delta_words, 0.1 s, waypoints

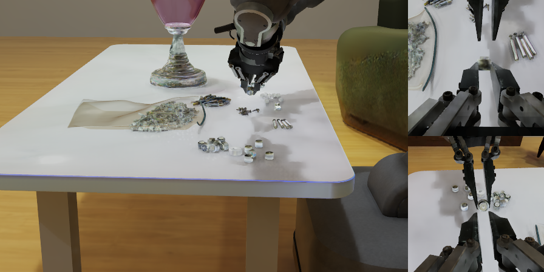R 102 264 1225, -22 42 -88, -97 -16 17, 14. L 92 274 1188, 1 69 73, 97 16 -16, 14. Camera 365, 0 30 96, 100 0 0

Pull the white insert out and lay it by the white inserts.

R left 5 down 5 near 17 tipaway 0 close 1 L near 1 tipaway 0 close 14
